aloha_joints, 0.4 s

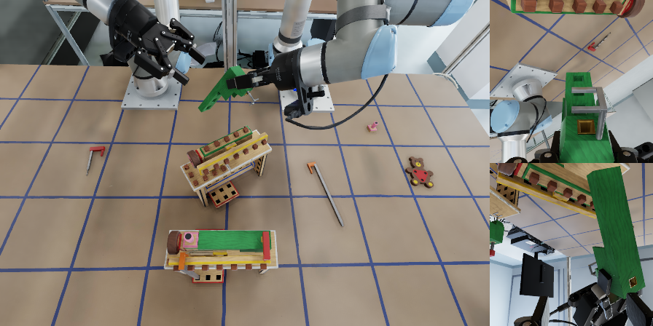R joints 83 -112 115 -119 -34 120, 438 -65 468, 34 80 -50, -92 39 -1, 73. L joints -90 -94 -85 -123 38 -23, 421 28 423, -33 -79 -52, 72 -57 40, 40. Camera 869 24 809, -50 5 -87, 2 100 4
[-1.578, -1.639, -1.486, -2.146, 0.665, -0.404, 0.46, 1.447, -1.946, 2.004, -2.083, -0.586, 2.087, 0.83]

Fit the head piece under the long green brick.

[-1.580, -1.710, -1.365, -2.214, 0.669, -0.580, 0.00, 1.467, -1.927, 2.002, -2.153, -0.598, 2.154, 0.84]
